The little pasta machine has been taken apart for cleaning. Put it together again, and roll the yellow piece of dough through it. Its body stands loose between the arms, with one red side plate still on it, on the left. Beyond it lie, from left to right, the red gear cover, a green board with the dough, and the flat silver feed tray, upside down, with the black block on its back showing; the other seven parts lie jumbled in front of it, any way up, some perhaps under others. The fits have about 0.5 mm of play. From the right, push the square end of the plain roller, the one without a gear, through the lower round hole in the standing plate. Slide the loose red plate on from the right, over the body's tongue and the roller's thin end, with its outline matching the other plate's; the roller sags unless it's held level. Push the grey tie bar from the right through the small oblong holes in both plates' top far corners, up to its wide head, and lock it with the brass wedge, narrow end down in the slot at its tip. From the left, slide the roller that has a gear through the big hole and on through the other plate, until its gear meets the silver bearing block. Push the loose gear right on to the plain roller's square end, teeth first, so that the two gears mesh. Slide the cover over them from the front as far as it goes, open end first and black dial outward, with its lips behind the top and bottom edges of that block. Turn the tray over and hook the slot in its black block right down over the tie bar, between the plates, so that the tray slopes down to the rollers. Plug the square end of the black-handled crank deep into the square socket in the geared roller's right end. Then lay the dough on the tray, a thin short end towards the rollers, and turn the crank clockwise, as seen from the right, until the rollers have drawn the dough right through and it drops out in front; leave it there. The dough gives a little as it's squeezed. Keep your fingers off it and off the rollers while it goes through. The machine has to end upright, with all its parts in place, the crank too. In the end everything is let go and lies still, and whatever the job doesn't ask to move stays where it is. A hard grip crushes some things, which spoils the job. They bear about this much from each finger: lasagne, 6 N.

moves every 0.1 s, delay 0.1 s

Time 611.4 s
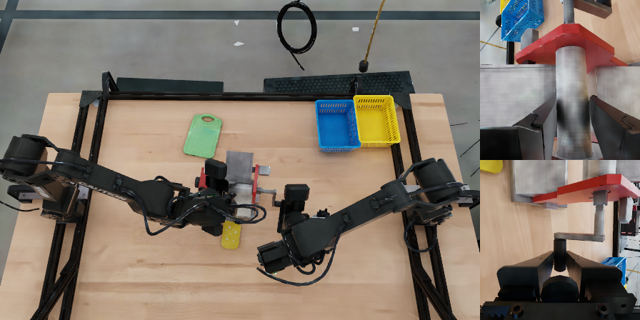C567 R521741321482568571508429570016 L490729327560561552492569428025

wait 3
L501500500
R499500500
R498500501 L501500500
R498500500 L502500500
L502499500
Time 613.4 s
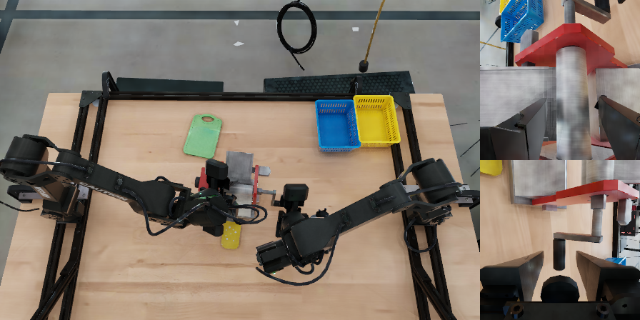C567 R520740322482568571508429570041 L491729327560561552492569428039

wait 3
R504488490 L493492494
R508477480 L487484488
R513469479 L487477488
R515467484499500500500 L490474492
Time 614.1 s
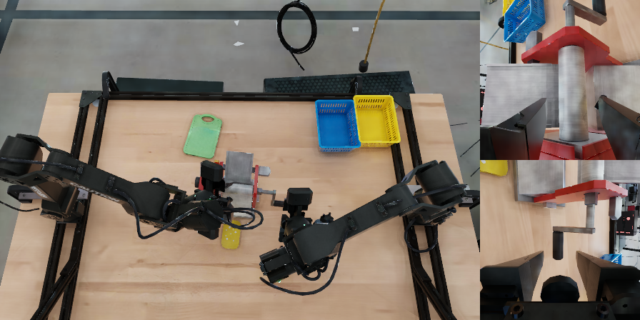C567 R522735317482568571508429570041 L488725324560561552491570429039

R517466487 L492471495
R518466488 L493470495
R511480493 L496482498
R503493497 L499494499
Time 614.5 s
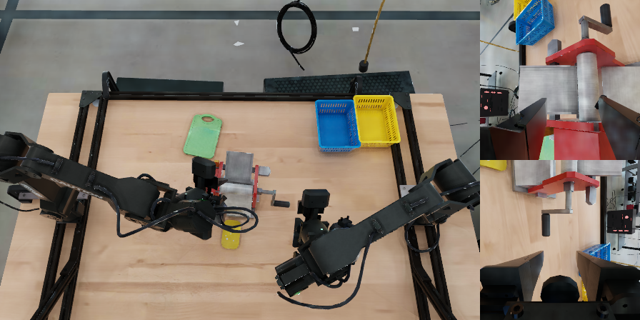C567 R529722312482568571508429570041 L485714322560561552492570429039

hold
hold
hold
hold
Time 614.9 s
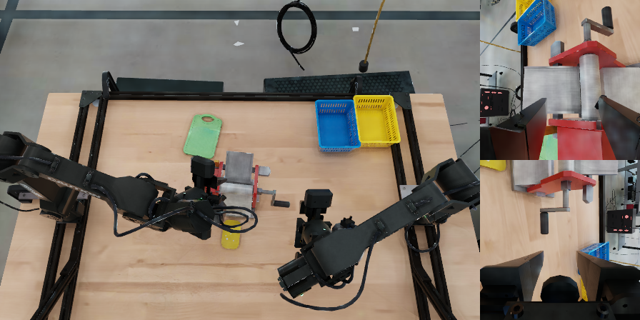C567 R529721311481568571509430570041 L485713322560561552492570429039

hold
hold
hold
hold
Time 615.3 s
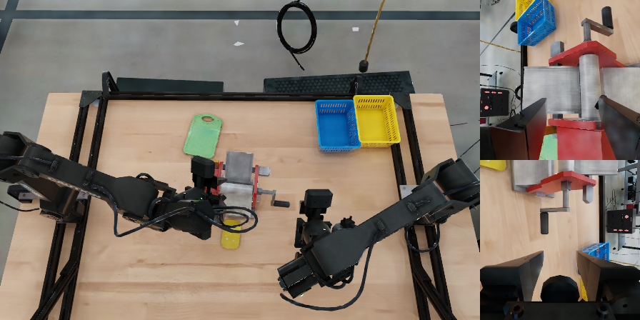C567 R529721311481568571509430570041 L485713322560561552492570429039

hold
hold
hold
hold
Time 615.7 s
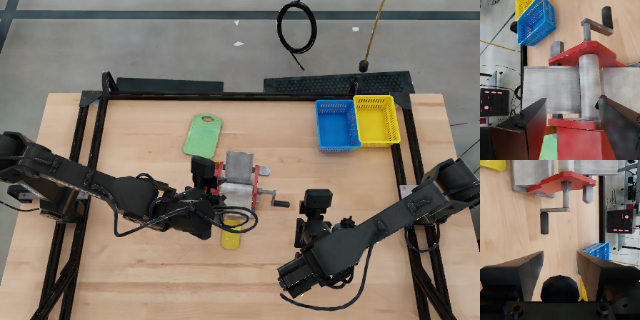C567 R529721311481568571509430570041 L485713322560561552492570429039

hold
hold
hold
hold
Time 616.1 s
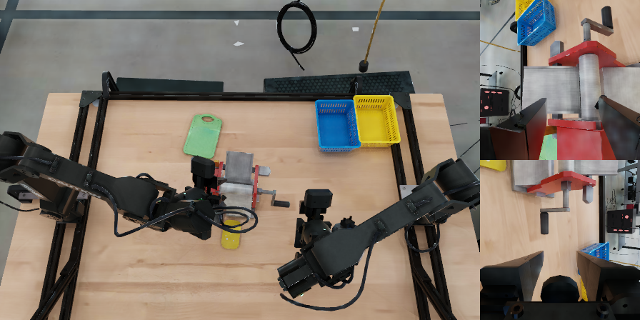C567 R529721311481568571509430570041 L485713322560561552492570429039

done
